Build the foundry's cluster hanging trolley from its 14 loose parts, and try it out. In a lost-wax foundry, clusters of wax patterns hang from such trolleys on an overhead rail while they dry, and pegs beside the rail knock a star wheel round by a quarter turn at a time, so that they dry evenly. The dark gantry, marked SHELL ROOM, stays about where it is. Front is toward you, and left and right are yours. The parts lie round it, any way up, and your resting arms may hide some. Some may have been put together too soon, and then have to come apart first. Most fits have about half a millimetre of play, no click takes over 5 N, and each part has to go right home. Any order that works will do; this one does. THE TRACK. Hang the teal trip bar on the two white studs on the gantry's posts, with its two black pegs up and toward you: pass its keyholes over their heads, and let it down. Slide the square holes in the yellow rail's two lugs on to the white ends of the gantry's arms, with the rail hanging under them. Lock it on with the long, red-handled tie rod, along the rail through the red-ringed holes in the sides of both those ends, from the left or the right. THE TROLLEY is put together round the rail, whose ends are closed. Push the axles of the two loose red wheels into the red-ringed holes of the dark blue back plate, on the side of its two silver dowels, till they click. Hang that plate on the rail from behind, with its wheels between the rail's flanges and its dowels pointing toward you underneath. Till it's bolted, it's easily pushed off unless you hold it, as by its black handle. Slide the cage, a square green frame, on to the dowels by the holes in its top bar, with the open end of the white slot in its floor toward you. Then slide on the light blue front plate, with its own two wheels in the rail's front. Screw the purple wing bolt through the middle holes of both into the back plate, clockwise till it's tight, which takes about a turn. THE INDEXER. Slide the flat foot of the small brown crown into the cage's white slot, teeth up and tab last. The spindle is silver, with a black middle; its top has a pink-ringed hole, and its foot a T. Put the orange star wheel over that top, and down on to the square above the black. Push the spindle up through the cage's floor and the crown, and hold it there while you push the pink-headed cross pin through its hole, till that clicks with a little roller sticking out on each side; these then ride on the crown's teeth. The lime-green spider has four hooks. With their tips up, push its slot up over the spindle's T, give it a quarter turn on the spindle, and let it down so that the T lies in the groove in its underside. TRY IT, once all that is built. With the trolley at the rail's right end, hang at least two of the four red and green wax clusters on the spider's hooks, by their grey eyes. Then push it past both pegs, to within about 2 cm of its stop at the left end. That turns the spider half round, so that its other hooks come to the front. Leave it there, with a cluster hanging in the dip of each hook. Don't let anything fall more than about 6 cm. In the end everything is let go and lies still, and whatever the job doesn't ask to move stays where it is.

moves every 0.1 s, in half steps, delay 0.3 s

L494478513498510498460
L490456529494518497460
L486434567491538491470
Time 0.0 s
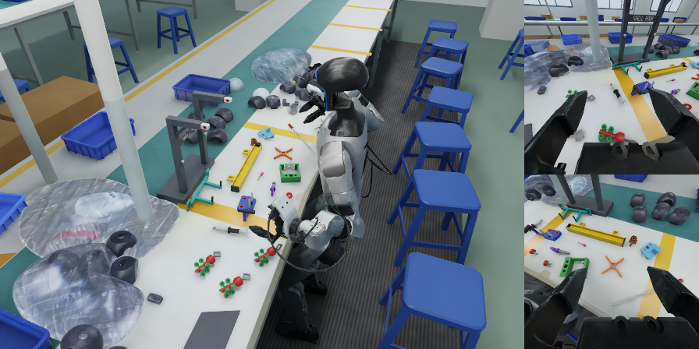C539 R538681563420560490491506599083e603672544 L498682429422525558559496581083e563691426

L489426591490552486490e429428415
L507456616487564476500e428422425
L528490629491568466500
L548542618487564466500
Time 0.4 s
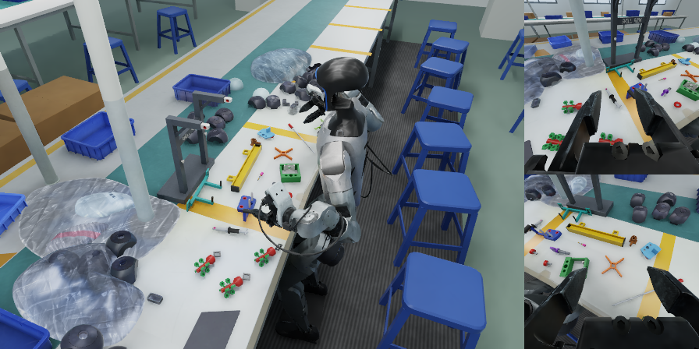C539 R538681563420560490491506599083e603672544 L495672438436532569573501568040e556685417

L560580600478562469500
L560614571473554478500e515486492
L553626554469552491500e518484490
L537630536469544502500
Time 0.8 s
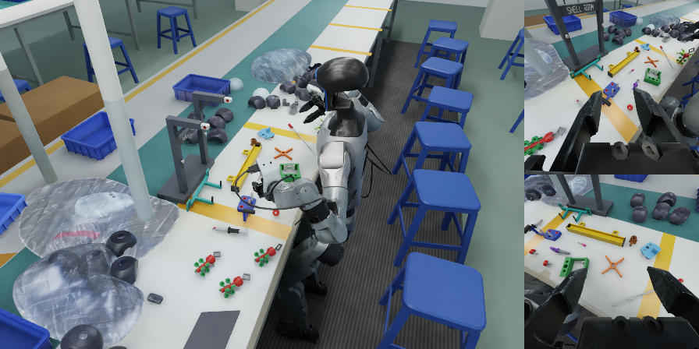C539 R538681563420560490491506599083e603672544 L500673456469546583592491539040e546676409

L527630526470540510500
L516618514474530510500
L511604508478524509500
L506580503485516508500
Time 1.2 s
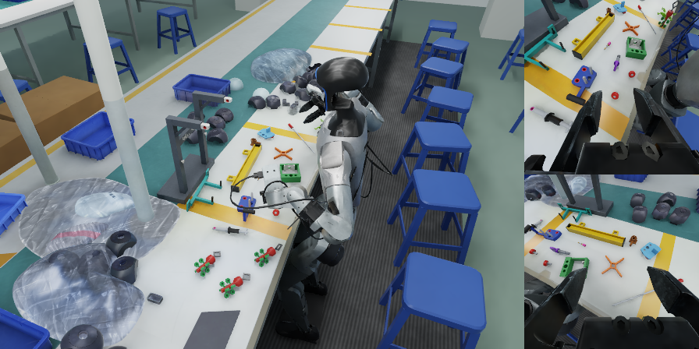C539 R538681563420560490491506599083e603672544 L510695466498562578599488512040e549675408

L502564500489512506500
L500536500495508505500
L496516499497504506500
L494502499
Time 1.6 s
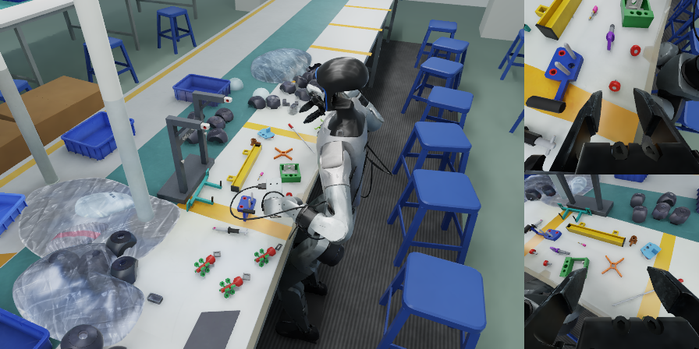C539 R538681563420560490491506599083e603672544 L513712467506571570600492500040e548676409

L494498501
L494496501
L494496501
L494496499
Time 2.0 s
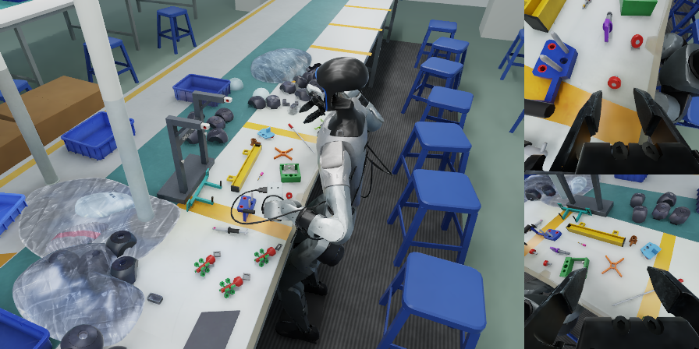C539 R538681563420560490491506599083e603672544 L513716467507572569600493497040e548677410

L494498499
L496498499
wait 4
L499512506
L498526512498498498500
L501536520
L507538523
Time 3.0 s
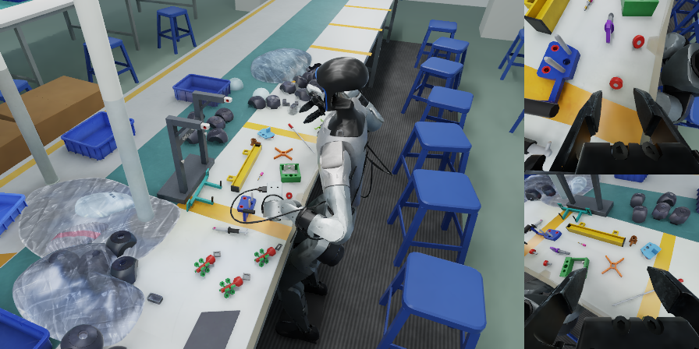C539 R538681563420560490491506599083e603672544 L512716467506572569600495497040e548677410

L509532520
L508526515
L507516509
L505510505
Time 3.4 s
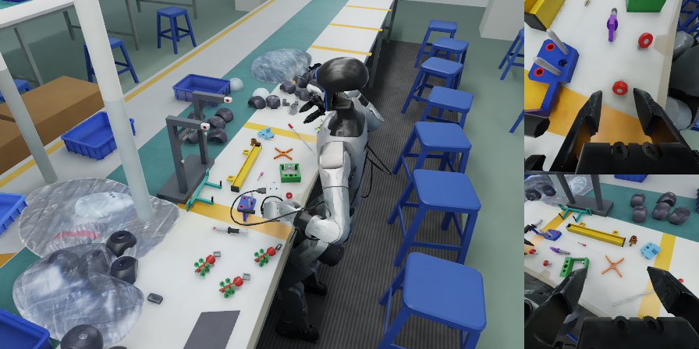C539 R538681563420560490491506599083e603672544 L512720471505572569600495498040e546680412

L504504501498502498460
L504504501500502498460
L504502501500502498474
L504502501500502500478
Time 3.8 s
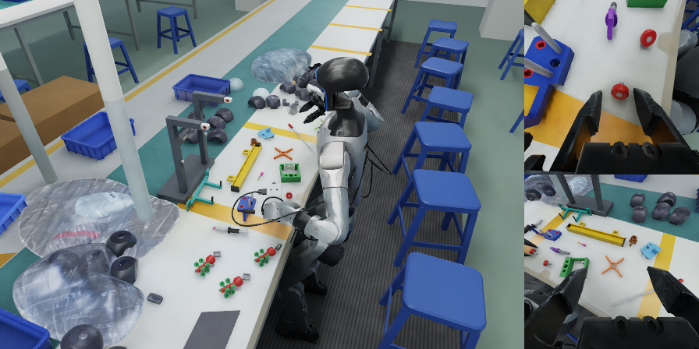C539 R538681563420560490491506599083e603672544 L512723472505573568600494498026e546681413

L504502501498500498478
L504502501498500498478
L504504501
L502502498
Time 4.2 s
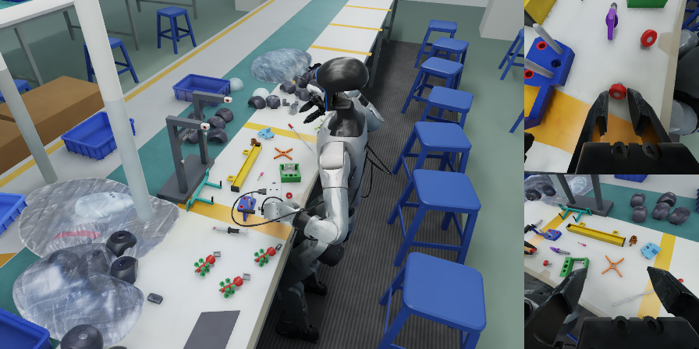C539 R538681563420560490491506599083e603672544 L512723472505573568600494498023e546681413

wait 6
L500490498
L500478500
L497448504502500502490
L494420511507502505490
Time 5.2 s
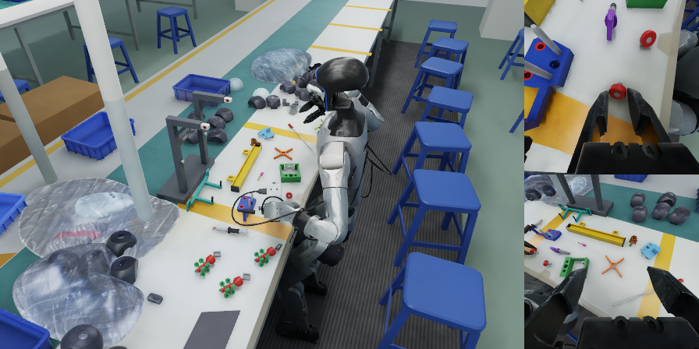C539 R538681563420560490491506599083e603672544 L512723472506573568600494498023e545681413

L467406532512518528490
L441408548515532547490
L429420560513544563490
L437436560509548564490
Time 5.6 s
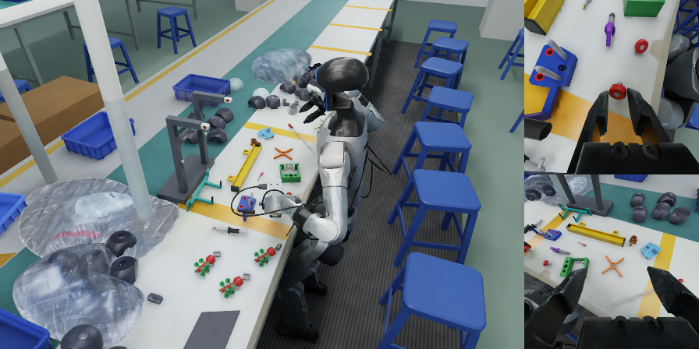C539 R538681563420560490491506599083e603672544 L512715472505574567600495498023e543679412

L447452557503552565490
L456460554501554565490
L464470551497558564490
L471476548493558562490
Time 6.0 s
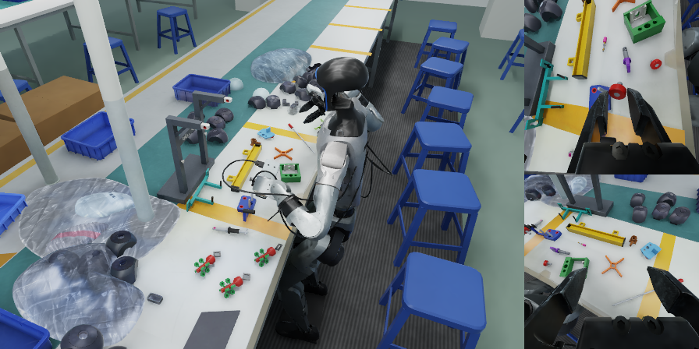C539 R538681563420560490491506599083e603672544 L501702482498570571592528474023e532678415

L478486541489560559490
L483494536485562559490
L486504528480562556490
L487510522478562555490
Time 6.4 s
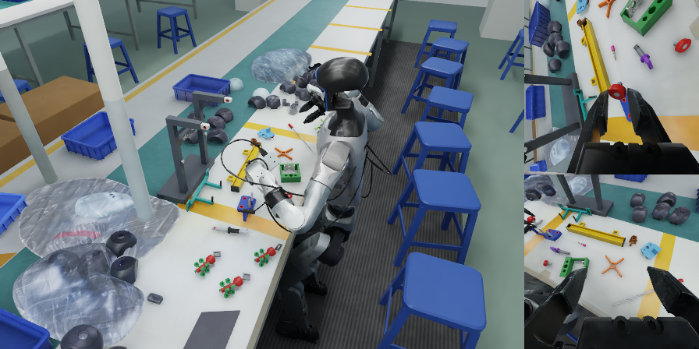C539 R538681563420560490491506599083e603672544 L494697491496572570559558444023e521676421

L484520512472562553490
L483526504468564552490
L479530493465562549490
L476534482461560547490
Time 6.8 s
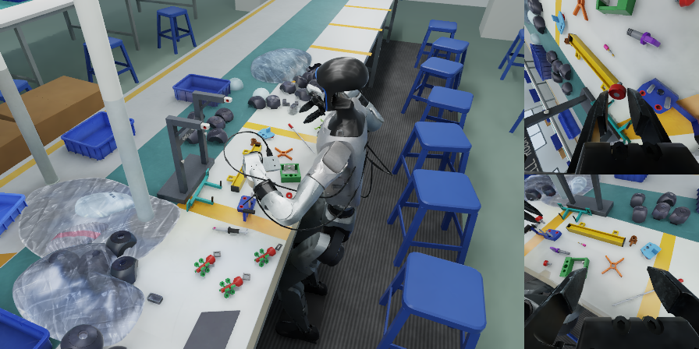C539 R538681563420560490491506599083e603672544 L491699494496578562522561424023e515674426

L471542476462554541490
L469546473463548535490
L479548481476532523490
L485544492488518514490
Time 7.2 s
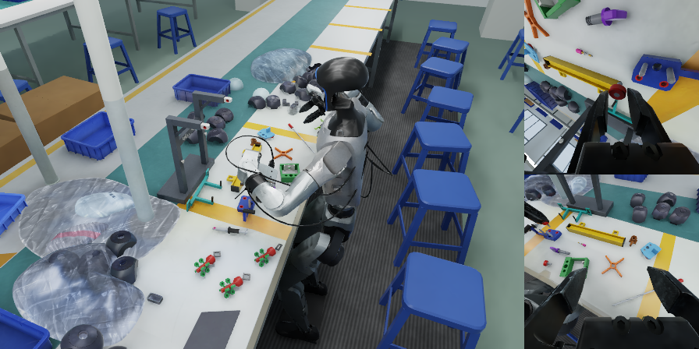C539 R538681563420560490491506599083e603672544 L488706492492589545478542412023e509671431

L490524503499508508490
L491502509501506504490
L493488509504504503490
L494486511
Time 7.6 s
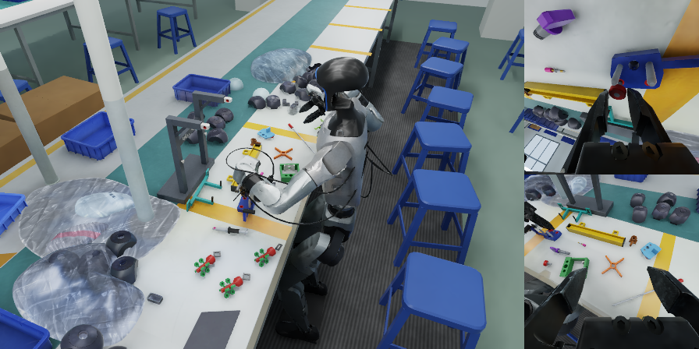C539 R538681563420560490491506599083e603672544 L485717487488594533459526412023e508671434

L494484511503504505490
L494484511503504505490
L495488507
L497490506
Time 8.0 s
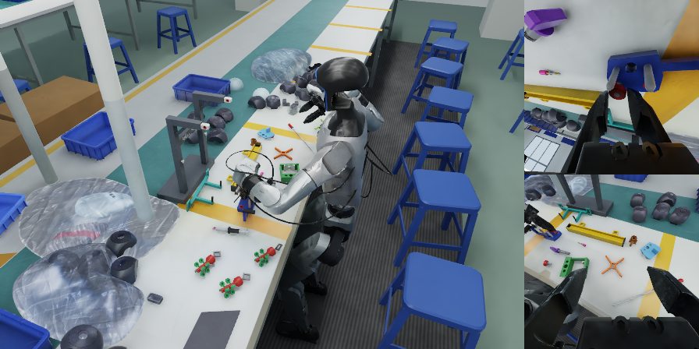C539 R538681563420560490491506599083e603672544 L485717487488594533459526413023e508672434

L497492504
L497496504
hold
hold
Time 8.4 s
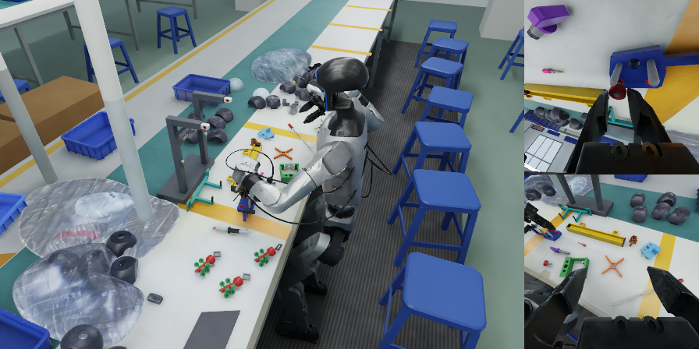C539 R538681563420560490491506599083e603672544 L484716488487593534457526413023e508671435

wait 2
L500504500
L502508500502500500490
L502508498
L504510499
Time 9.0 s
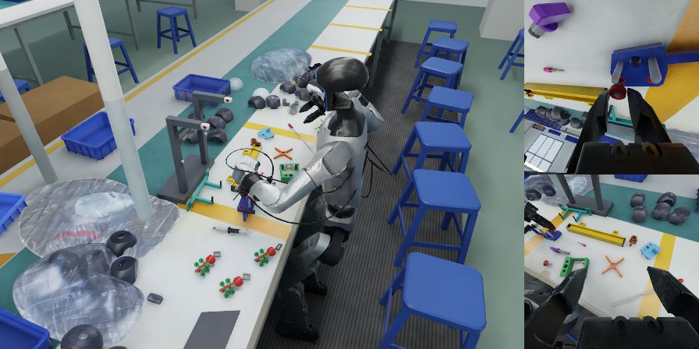C539 R538681563420560490491506599083e603672544 L484716489487593534457526414023e508671435

L502510498
L502512498
L502508500
L502506500
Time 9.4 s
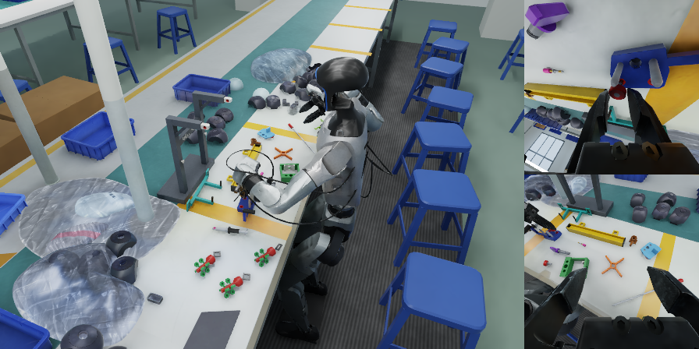C539 R538681563420560490491506599083e603672544 L484717489487593535457526414023e508672435

L502504498
L502504498
L502504498
L502504498
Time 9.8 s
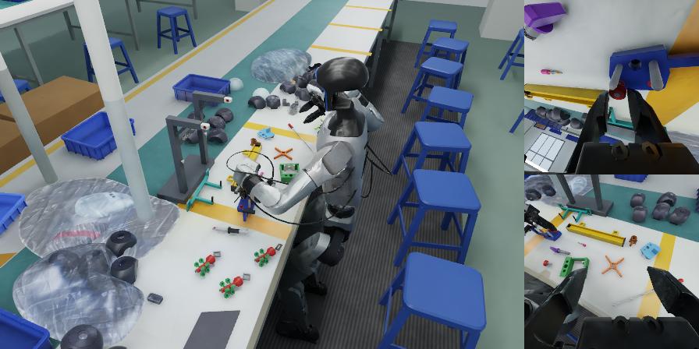C539 R538681563420560490491506599083e603672544 L484718489486593535456526414023e509672435

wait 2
L500502500500500500514
L500502500500500500511
L502502500500500500509
L500500500
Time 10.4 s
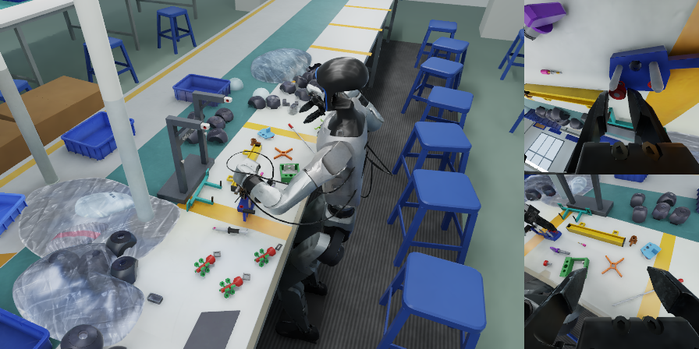C539 R538681563420560490491506599083e603672544 L484718489486593535457527414024e509673434

hold
hold
L500482500
L500464500
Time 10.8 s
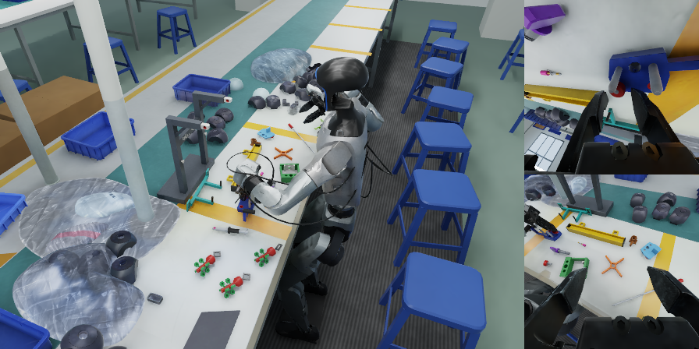C539 R538681563420560490491506599083e603672544 L485718488487593535457527414034e509673434

L502468500502500498473
L502482502502500498473
L502494502500500498485
L500496500
hold
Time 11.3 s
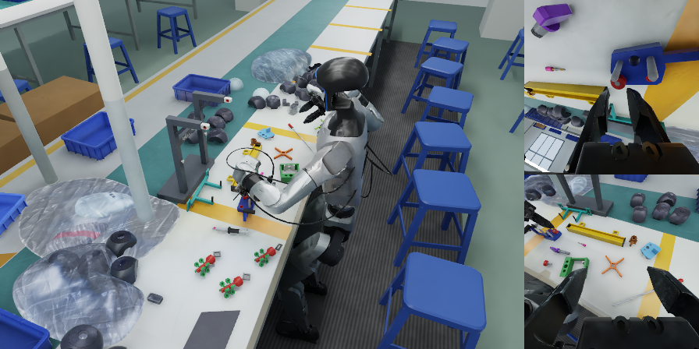C539 R538681563420560490491506599083e603672544 L484715488486593535457526414006e508671434

hold
hold
L500504500
L500512500
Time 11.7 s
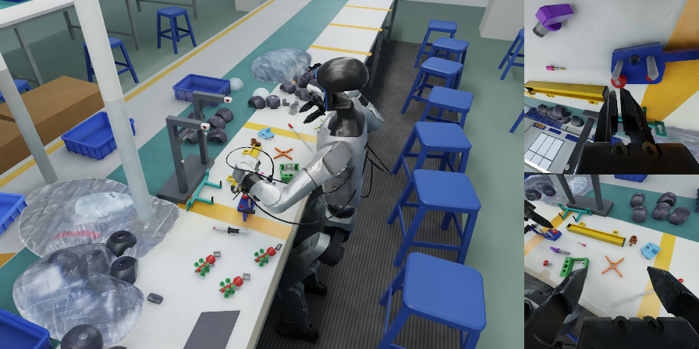C539 R538681563420560490491506599083e603672544 L484714488487593535457526414004e508671434

L500516500
L500518498
L500516498
L500516498
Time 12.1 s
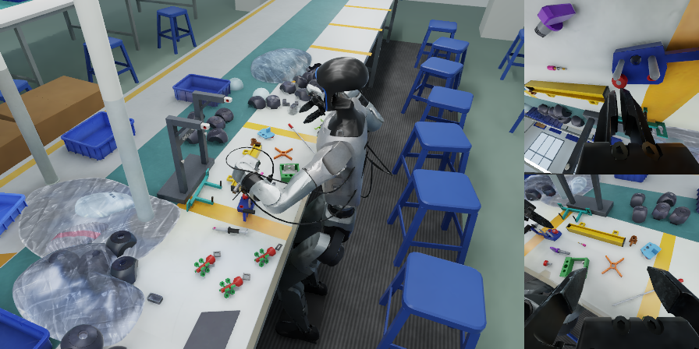C539 R538681563420560490491506599083e603672544 L484715489487593536457527414004e508671434

L500516498
L500516498
L502514498
L502510498
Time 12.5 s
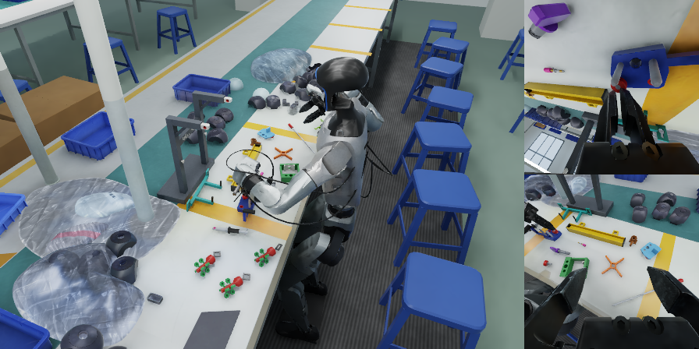C539 R538681563420560490491506599083e603672544 L484717489487592536457527414004e508672434

L502508498
L502508498
L500504498
hold
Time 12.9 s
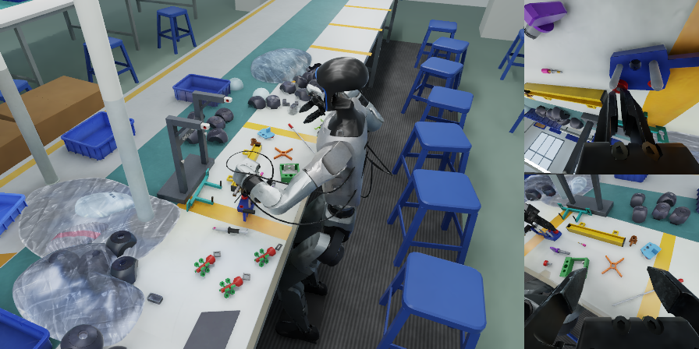C539 R538681563420560490491506599083e603672544 L484718489487592536457527414004e509673434

hold
hold
L500504498
L502506498
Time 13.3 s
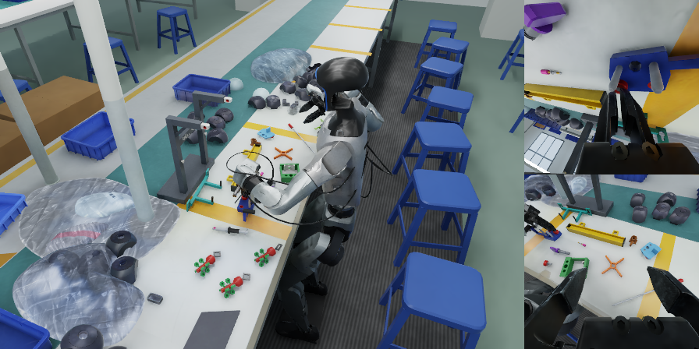C539 R538681563420560490491506599083e603672544 L484718489487593536457527414004e509673434

L502506498
L502506500
L502506498
L502506498
L502506498
L502506498
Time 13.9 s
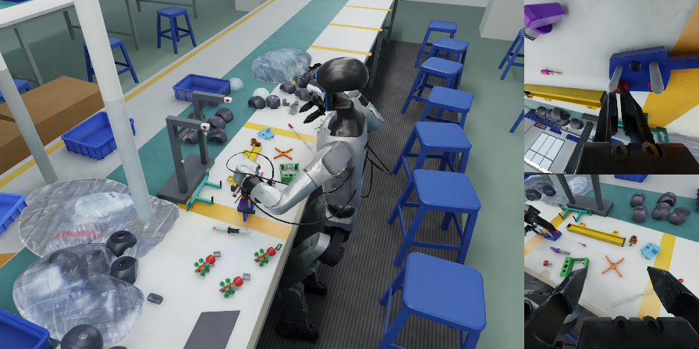C539 R538681563420560490491506599083e603672544 L484718489487592536456527414004e509673434

L502506498
L502506498
L502494500
L502484500
L504462503502500498500
L505442509507502497500
L516410527511510492536
L530392543512516484536
L555382556519520468523
L572386559520518456505
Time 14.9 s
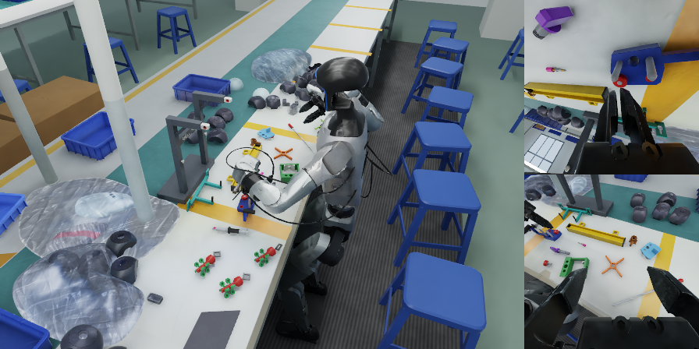C539 R538681563420560490491506599083e603672544 L485713488487593535456527414010e507670435

L582386560524512443500
L584384561526506435500
L579384554527496427500e490452515
L576384549525490423500e493458505
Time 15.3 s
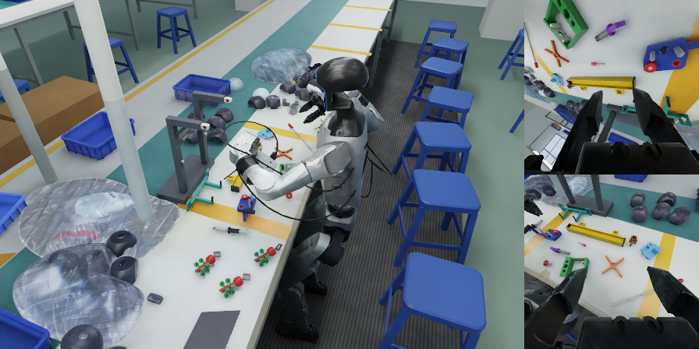C539 R538681563420560490491506599083e603672544 L493693498506589544452542423039e503661439

L563398539522480420500
L557408537520476418500
L542424528517468422500
L533436523513464425500
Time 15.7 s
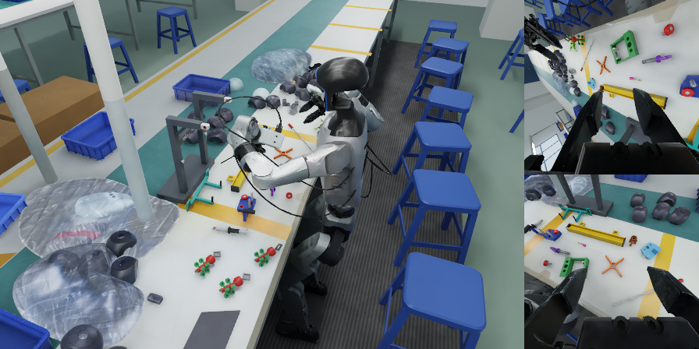C539 R538681563420560490491506599083e603672544 L506675507538573557476567430039e501654441

L522456515508458428500
L515470510504454430500
L508494503498450433500
L506512501493450436500
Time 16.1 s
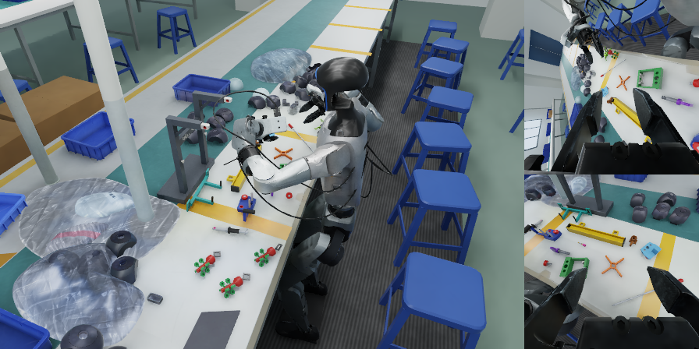C539 R538681563420560490491506599083e603672544 L513664511553547571522573436039e502655437

L503536492486448441500
L502554486482446445500
L506576475475444450500e544516448
L509592467470444453500e545518452
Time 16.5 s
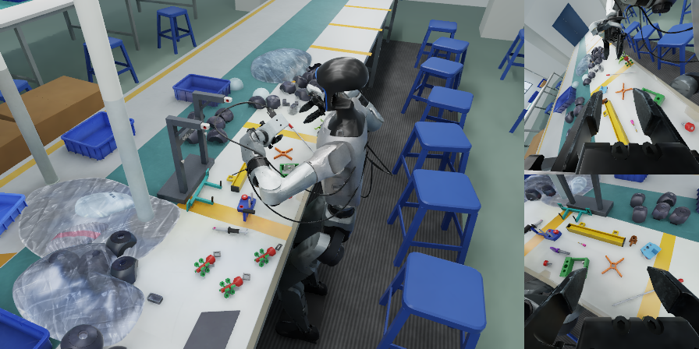C539 R538681563420560490491506599083e603672544 L514665512543529585566555448039e507656427

L514606458465446461500
L517612452462448468500
L530622444457452474500
L537624437455456477500
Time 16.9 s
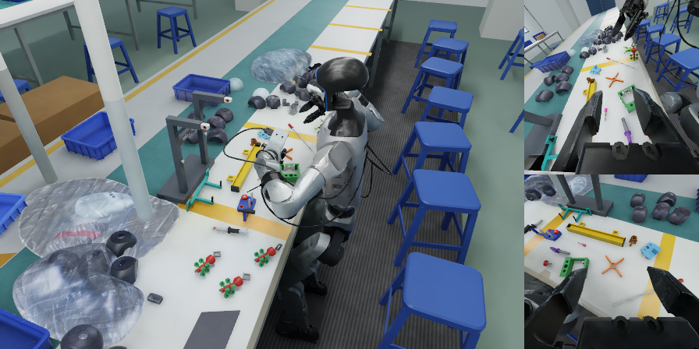C539 R538681563420560490491506599083e603672544 L515680507522534591593522470039e515659418

L541616437454462485500
L543608438455466491500
L537584451464476497500
L532562462474484498500
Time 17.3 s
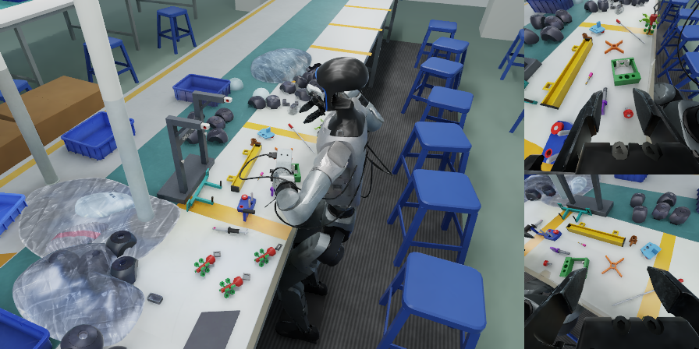C539 R538681563420560490491506599083e603672544 L519701497503554584600502496039e521660413

L517532480486492500500
L512514490494498501500
L507504495
L508502497
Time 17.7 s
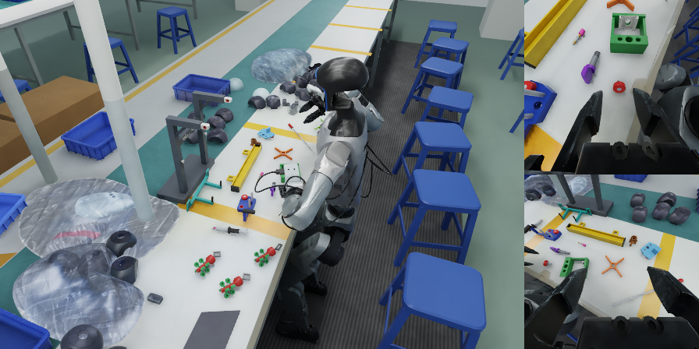C539 R538681563420560490491506599083e603672544 L524715489492569572599500511039e523664413

L508500497
L508500497
L508500499
L504500501
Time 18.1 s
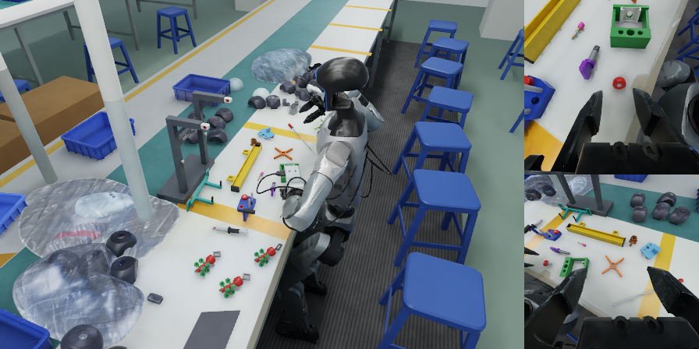C539 R538681563420560490491506599083e603672544 L524716488491571570599501512039e524665413

hold
hold
hold
L499512508500508498500
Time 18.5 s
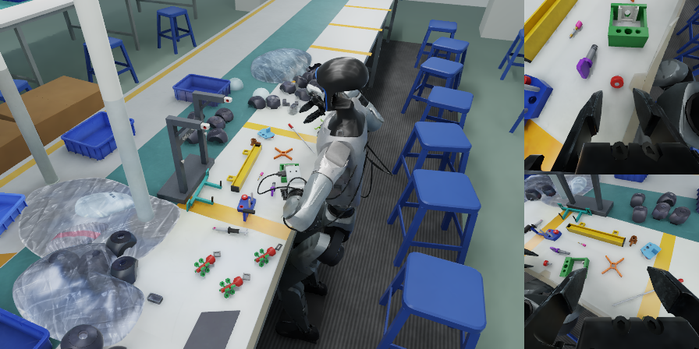C539 R538681563420560490491506599083e603672544 L525716488492571570599500511039e524665413

L496522516500516498500
L493532521498512500500
L493534523498506502500
L495530518
L492524511
L493514505
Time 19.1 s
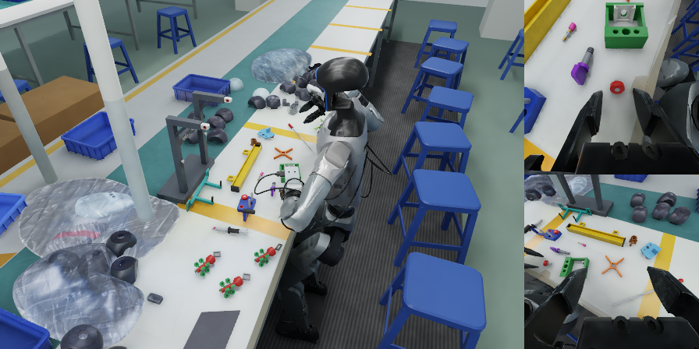C539 R538681563420560490491506599083e603672544 L525719492497570572600499505039e522668415

L496508501
L494504497498500502461
L496502499500500502461
L496502499500500500475
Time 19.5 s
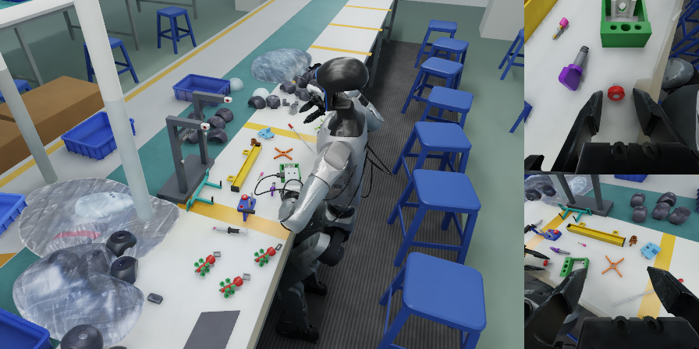C539 R538681563420560490491506599083e603672544 L525722494498570571600499504039e521672418

L494502499500500502479
L496502499498500500479
L496502497498500502479
hold
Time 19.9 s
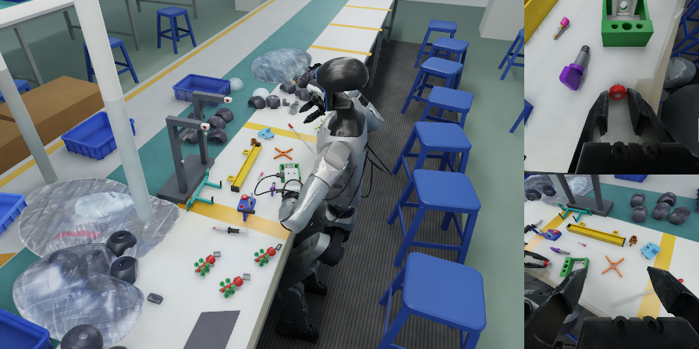C539 R538681563420560490491506599083e603672544 L525722494497570571600499504022e521672418

hold
hold
hold
L500488498
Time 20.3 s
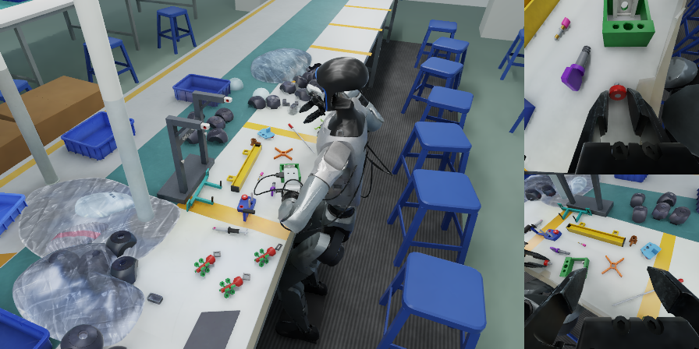C539 R538681563420560490491506599083e603672544 L525722494497570571600500504022e521672418

L500476498
L498446502
L497420510504504501490
L471426506495522509490
L447440500485540518490
L430462494476550525490
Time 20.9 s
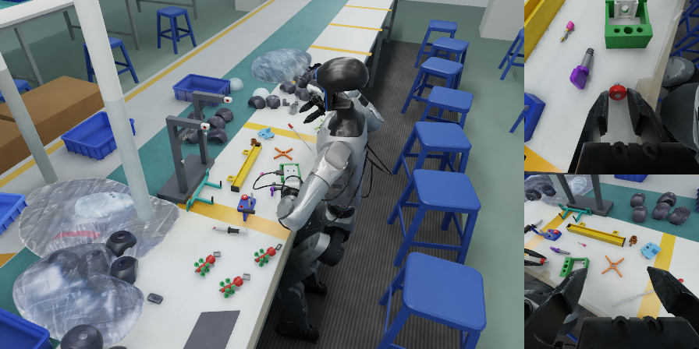C539 R538681563420560490491506599083e603672544 L524718493497572569600501504022e519669418

L429476488474550527490
L423482487473554532490
L421486485471558534490
L421486487473562536490
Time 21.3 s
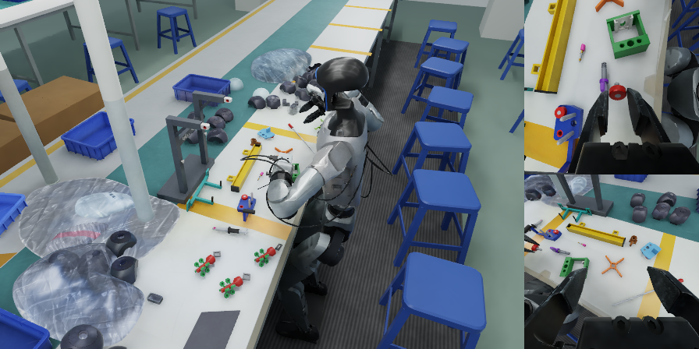C539 R538681563420560490491506599083e603672544 L514707493504579561596513476022e512658421

L424490483471562536490
L432492482473560536490
L438494483475558535490
L446496484477554533490
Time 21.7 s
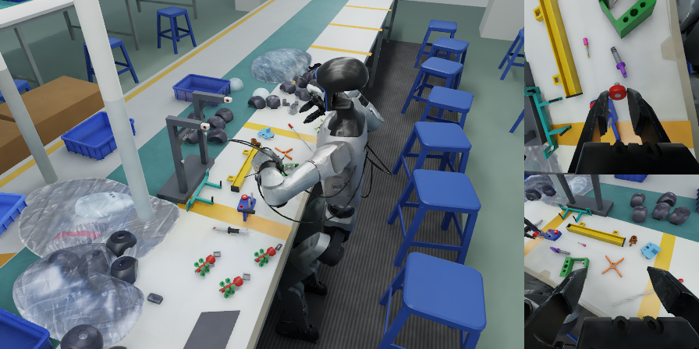C539 R538681563420560490491506599083e603672544 L503705490508589545581521445022e508653425

L450496485477552531490e489500519
L456496486479548531490e492502515
L455494489482546530490
L457494490483548532490
